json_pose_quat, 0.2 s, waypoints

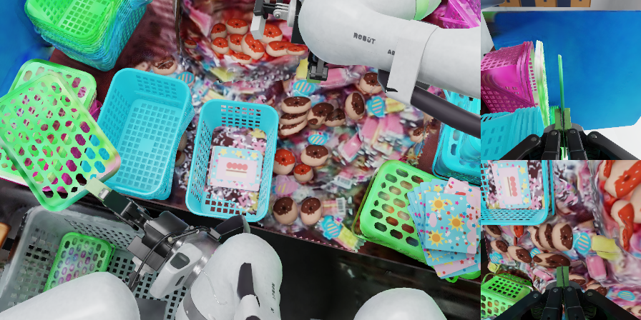R 477 -83 159, -18 1 -98, 98 -1 -18, 0. L 237 253 151, 46 88 9, -4 -8 100, 4. Camera 68 -4 954, 29 3 -96, 12 -99 0
{"right": {"position": [0.477, -0.083, 0.159], "rotation": [0.065, -0.709, -0.700, 0.059], "gripper": 0.000}, "left": {"position": [0.237, 0.253, 0.151], "rotation": [0.174, 0.163, 0.656, 0.716], "gripper": 0.004}}

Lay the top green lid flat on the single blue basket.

{"left": {"position": [0.221, 0.210, 0.159], "rotation": [0.200, 0.214, 0.654, 0.697], "gripper": 0.000}}
